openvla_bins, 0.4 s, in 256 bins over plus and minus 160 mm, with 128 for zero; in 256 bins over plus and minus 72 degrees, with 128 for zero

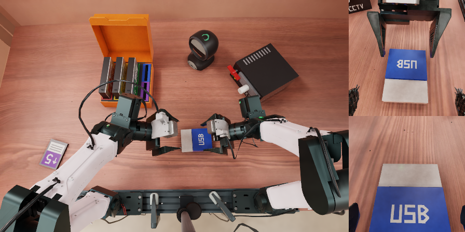R 111 75 743, -84 21 50, -5 -95 32, 91. L 3 59 677, 85 14 50, 4 94 -33, 91. Camera 787, -2 -31 -95

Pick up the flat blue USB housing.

127 129 132 128 128 128 255 128 128 128 128 128 128 254
